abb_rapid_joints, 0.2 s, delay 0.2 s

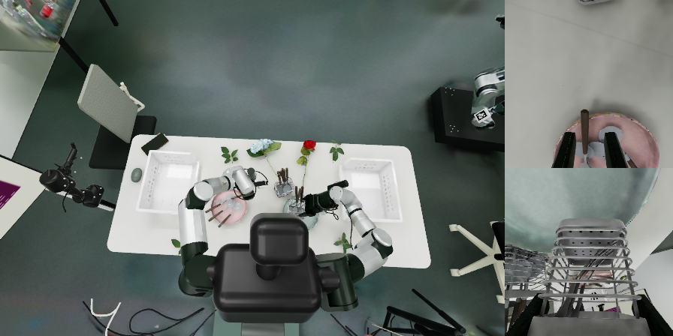R joints -34 -57 33 -78 -105 66 14, 305 -215 141, -9 66 -75, -96 15 25, 78. L joints -94 35 -103 -70 94 47 107, 394 72 121, 2 -10 -99, -97 -25 1, 26. Camera 49 44 1434, 35 0 -94, 1 -100 0
T_ROB_R: MoveAbsJ [-34.4,-57.4,33.3,-78.2,-104.8,66.2,14.5], vmax, fine, tool0;
T_ROB_R: g_MoveTo 77.5;
T_ROB_L: MoveAbsJ [-94.3,35.1,-103.0,-69.7,93.8,46.7,106.9], vmax, fine, tool0;
T_ROB_L: g_MoveTo 25.7;

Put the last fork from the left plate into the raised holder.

T_ROB_R: g_MoveTo 36.4;
T_ROB_L: MoveAbsJ [-92.7,31.3,-103.8,-63.2,93.8,49.4,111.1], vmax, fine, tool0;
T_ROB_L: g_MoveTo 25.9;
